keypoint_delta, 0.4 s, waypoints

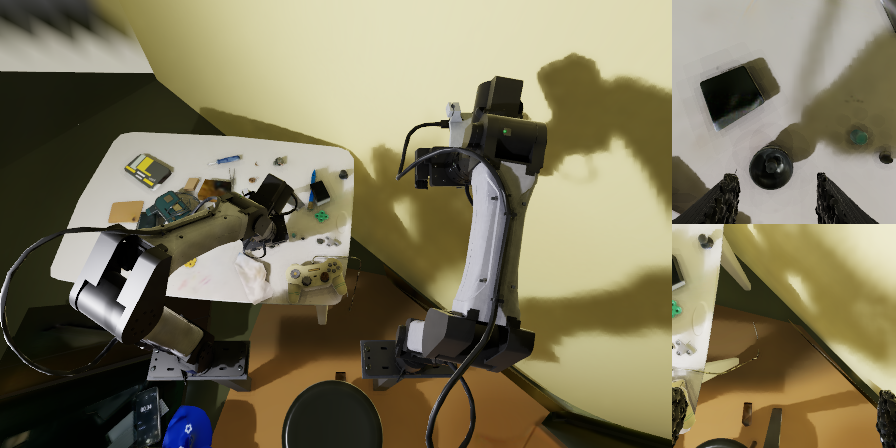R 215 550 417, -4 88 47, 100 3 2, 94. L -144 807 415, -1 95 33, 96 -8 25, 40. Camera 862, 2 87 49, 100 -3 0

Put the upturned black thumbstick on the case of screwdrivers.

L499504499487502501496497501
